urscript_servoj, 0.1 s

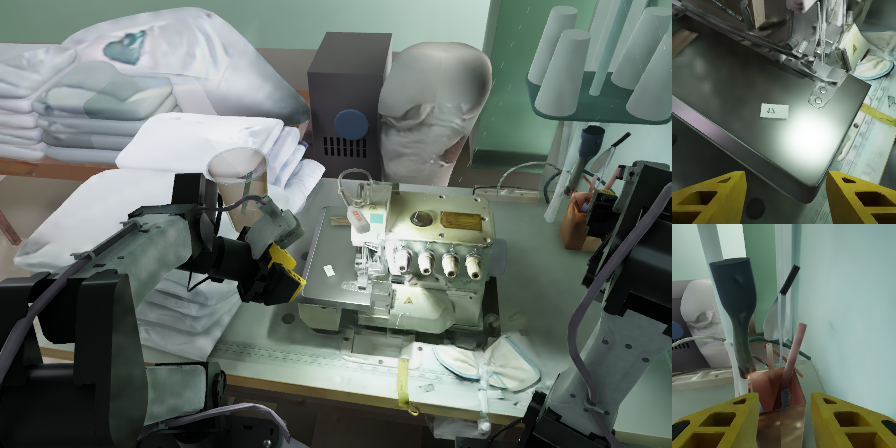R joints -29 92 27 55 -16 -3, 391 -384 178, 97 -21 -14, -21 -98 0, 28. L joints 7 60 33 -41 48 56, 218 129 146, 35 -70 -62, -87 -49 6, 43. Camera -252 -19 699, 72 12 -68, 11 -99 -5
servoj([-0.4987, 1.6048, 0.4798, 0.9657, -0.2764, -0.0511]) # right
rq_move(180) # right
servoj([0.1230, 1.0388, 0.5775, -0.7185, 0.8378, 0.9717]) # left
rq_move(137) # left

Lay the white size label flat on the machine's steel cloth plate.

rq_move(179) # right
servoj([0.1770, 1.0358, 0.6425, -0.7916, 0.8940, 1.0808]) # left
rq_move(135) # left
